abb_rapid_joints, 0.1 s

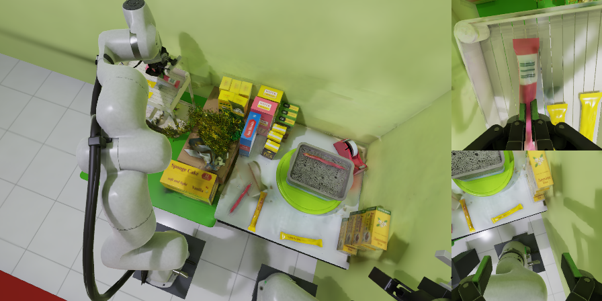R joints -14 -75 -10 -138 -9 79 -4, 149 -369 506, 25 -7 -97, -26 -96 0, 91. L joints 19 31 5 -77 -3 109 127, 659 524 265, 2 0 -100, -98 18 -2, 10. Camera 107 26 1134, 33 12 -93, 34 -94 0
T_ROB_R: MoveAbsJ [-14.1,-74.8,-9.7,-137.8,-8.6,78.7,-3.7], vmax, fine, tool0;
T_ROB_R: g_MoveTo 90.8;
T_ROB_L: MoveAbsJ [18.9,30.6,5.2,-77.4,-3.2,108.9,126.6], vmax, fine, tool0;
T_ROB_L: g_MoveTo 9.9;

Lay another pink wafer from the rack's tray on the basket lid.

T_ROB_L: MoveAbsJ [18.9,29.8,5.2,-75.1,-3.0,104.8,126.4], vmax, fine, tool0;
T_ROB_L: g_MoveTo 9.0;
